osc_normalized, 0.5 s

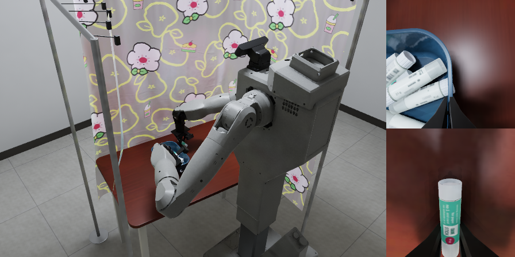R 621 39 15, -1 -6 -100, -1 100 -6, 18. L 399 226 62, 6 -56 -82, -97 15 -17, 3. Camera -775 1082 1307, 64 -52 -56, -63 -77 0

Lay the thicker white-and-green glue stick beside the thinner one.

[-0.022, 0.019, 0.139, -0.003, 0.005, 0.013, 0.24, 0.000, 0.000, 0.000, 0.000, 0.000, 0.000, 1.00]
